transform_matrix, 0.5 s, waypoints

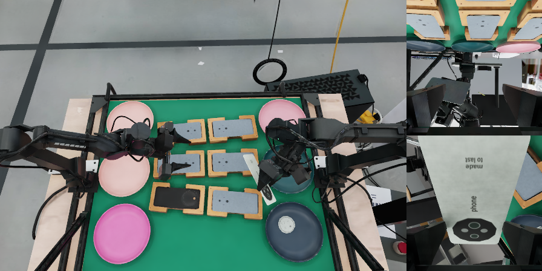R -78 -181 204, -61 51 -60, 31 -55 -78, 73. L 42 58 175, -1 -92 -39, 100 0 -1, 79. Camera -274 -6 989, 42 1 -91, -1 -100 -2
right matrix: 0.728 0.308 -0.612 -0.078 0.662 -0.547 0.513 -0.181 -0.176 -0.779 -0.602 0.204; gripper: 0.073
left matrix: -0.010 1.000 -0.006 0.042 0.390 -0.001 -0.921 0.058 -0.921 -0.012 -0.390 0.175; gripper: 0.079

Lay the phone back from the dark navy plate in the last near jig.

right matrix: 0.781 -0.298 -0.549 -0.043 0.372 -0.485 0.792 -0.129 -0.502 -0.823 -0.268 0.257; gripper: 0.032
left matrix: -0.008 1.000 -0.016 0.035 0.133 -0.014 -0.991 0.040 -0.991 -0.010 -0.133 0.221; gripper: 0.080
